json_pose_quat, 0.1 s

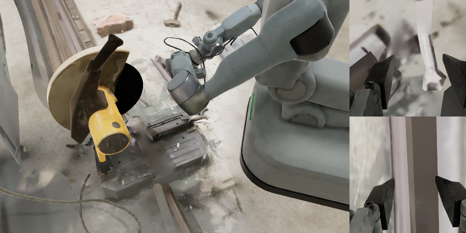R 416 -246 56, 50 13 -86, -64 -61 -46, 44. L 266 -41 74, -33 -5 -94, -12 99 -2, 49. Camera 148 873 1096, 17 -63 -76, -97 -26 0
{"right": {"position": [0.416, -0.246, 0.056], "rotation": [0.169, -0.873, 0.409, -0.207], "gripper": 0.044}, "left": {"position": [0.266, -0.041, 0.074], "rotation": [0.169, 0.056, -0.984, 0.018], "gripper": 0.049}}

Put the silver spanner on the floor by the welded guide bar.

{"right": {"position": [0.399, -0.254, 0.078], "rotation": [0.164, -0.874, 0.409, -0.205], "gripper": 0.045}, "left": {"position": [0.267, -0.028, 0.069], "rotation": [0.167, 0.058, -0.984, 0.004], "gripper": 0.048}}
